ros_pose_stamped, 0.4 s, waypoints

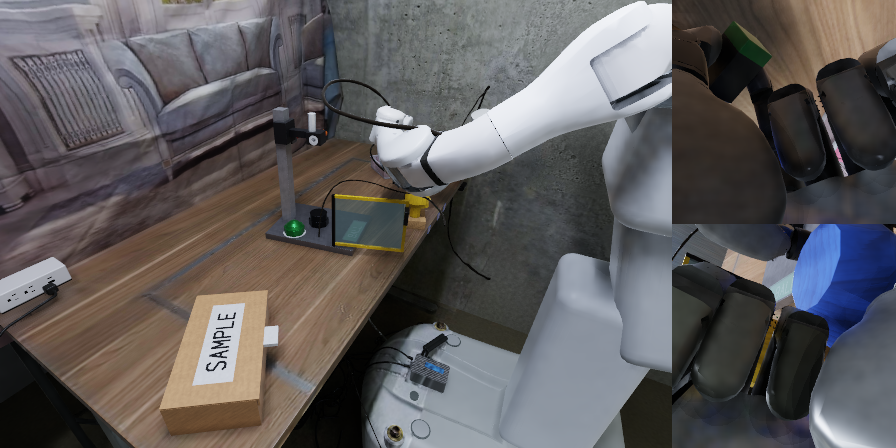R 406 -223 109, 90 34 -27, 35 -94 0, 60, tips -50 -127 237, -49 -202 237, -13 -141 136, 7 -140 130, 21 -146 122. L 459 -201 81, 23 10 -97, 39 -92 0, 17, tips -56 157 217, -57 183 218, -25 149 130, -6 151 126, 10 156 118. Camera 98 807 546, 44 -74 -51, -86 -51 0
right_pose: {position: {x: 0.4056, y: -0.2231, z: 0.1089}, orientation: {x: -0.783, y: -0.143, z: -0.596, w: 0.110}}
right_gripper: {position: 0.0598}
right_thumb: {thumb_x: -0.0497, thumb_y: -0.1267, thumb_z: 0.2370}
right_index: {index_x: -0.0486, index_y: -0.2022, index_z: 0.2374}
right_middle: {middle_x: -0.0134, middle_y: -0.1405, middle_z: 0.1362}
right_ring: {ring_x: 0.0068, ring_y: -0.1401, ring_z: 0.1303}
right_little: {little_x: 0.0207, little_y: -0.1463, little_z: 0.1220}
left_pose: {position: {x: 0.4590, y: -0.2005, z: 0.0811}, orientation: {x: -0.972, y: -0.198, z: -0.124, w: 0.026}}
left_gripper: {position: 0.0171}
left_thumb: {thumb_x: -0.0563, thumb_y: 0.1567, thumb_z: 0.2166}
left_index: {index_x: -0.0573, index_y: 0.1830, index_z: 0.2176}
left_middle: {middle_x: -0.0248, middle_y: 0.1492, middle_z: 0.1304}
left_ring: {ring_x: -0.0057, ring_y: 0.1507, ring_z: 0.1256}
left_little: {little_x: 0.0102, little_y: 0.1562, little_z: 0.1183}

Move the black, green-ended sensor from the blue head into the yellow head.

right_pose: {position: {x: 0.4054, y: -0.2229, z: 0.1089}, orientation: {x: -0.782, y: -0.143, z: -0.598, w: 0.103}}
right_gripper: {position: 0.0162}
left_pose: {position: {x: 0.4780, y: -0.1918, z: 0.0814}, orientation: {x: -0.972, y: -0.197, z: -0.127, w: 0.030}}
left_gripper: {position: 0.0000}
left_thumb: {thumb_x: -0.0563, thumb_y: 0.1566, thumb_z: 0.2166}
left_index: {index_x: -0.0573, index_y: 0.1829, index_z: 0.2176}
